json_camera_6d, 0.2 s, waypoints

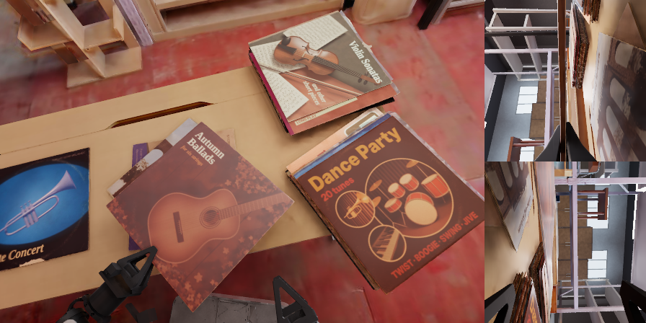R 72 237 538, -44 -82 37, -10 -37 -93, 89. L -196 199 609, 69 -69 23, 8 39 92, 4. Camera 725, -10 -38 -92
{"right": {"position": [0.072, 0.237, 0.538], "rotation": [-0.893, 0.442, -0.082, -0.096, -0.367, -0.925], "gripper": 0.089}, "left": {"position": [-0.196, 0.199, 0.609], "rotation": [0.722, 0.612, -0.323, 0.080, 0.390, 0.917], "gripper": 0.004}}

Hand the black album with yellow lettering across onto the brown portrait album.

{"right": {"position": [0.101, 0.256, 0.545], "rotation": [-0.891, 0.445, -0.084, -0.115, -0.402, -0.908], "gripper": 0.090}, "left": {"position": [-0.227, 0.204, 0.610], "rotation": [0.770, 0.555, -0.315, 0.091, 0.393, 0.915], "gripper": 0.000}}
